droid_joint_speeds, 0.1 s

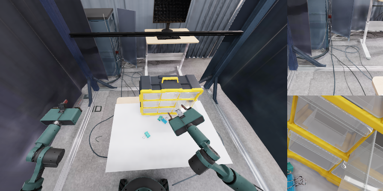R joints 117 -84 34 112 -35 -70 -157, 565 -200 231, 88 15 -46, 35 -85 40, 86. L joints -78 -93 107 -138 31 31 -20, 598 414 281, 99 0 -15, 0 -100 2, 86. Base. Camera 261 -2 754, 63 0 -78, 0 -100 0

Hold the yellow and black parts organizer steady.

[0.57, 0.00, -1.01, -0.73, -0.47, -0.15, 0.02, 0.01, 0.00, 0.00, 0.00, 0.00, 0.00, 0.00, 0.00, 0.00, 0.000, 0.000, 0.00]
